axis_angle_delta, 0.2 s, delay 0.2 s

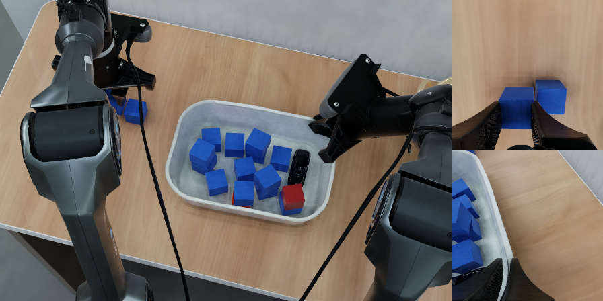R 379 -51 68, 15 66 -73, 94 -33 -11, 10. L 347 296 57, -2 -1 -100, 4 -100 1, 29. Camera -115 -28 959, 41 11 -90, 26 -97 0

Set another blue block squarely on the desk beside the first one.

right rotation: -0.59 0.15 0.80 0.1; gripper: 0.5
left position: 0.5 0.7 -1.7; rotation: 0.09 0.70 -0.70 1.6; gripper: 0.0
